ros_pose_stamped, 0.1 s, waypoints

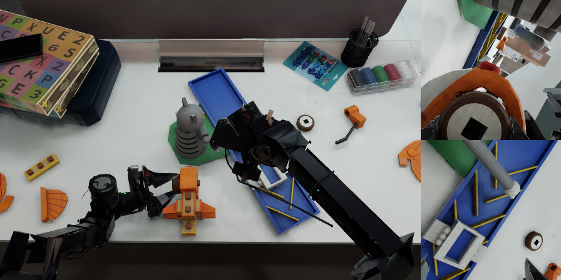R 382 -84 191, 47 3 -88, 82 -38 42, 73. L 328 115 82, 46 -84 -27, 50 0 86, 51. Camera 5 1 938, 47 2 -88, 0 -100 -2
right_pose: {position: {x: 0.3819, y: -0.0844, z: 0.1906}, orientation: {x: 0.804, y: 0.543, z: 0.211, w: 0.122}}
right_gripper: {position: 0.0731}
left_pose: {position: {x: 0.3277, y: 0.1147, z: 0.0823}, orientation: {x: 0.707, y: 0.367, z: 0.014, w: 0.604}}
left_gripper: {position: 0.0513}

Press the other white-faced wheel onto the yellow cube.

right_pose: {position: {x: 0.4078, y: -0.1124, z: 0.1921}, orientation: {x: 0.734, y: 0.643, z: 0.164, w: 0.142}}
right_gripper: {position: 0.0741}
left_pose: {position: {x: 0.3279, y: 0.1154, z: 0.0832}, orientation: {x: 0.707, y: 0.366, z: 0.014, w: 0.605}}
left_gripper: {position: 0.0102}
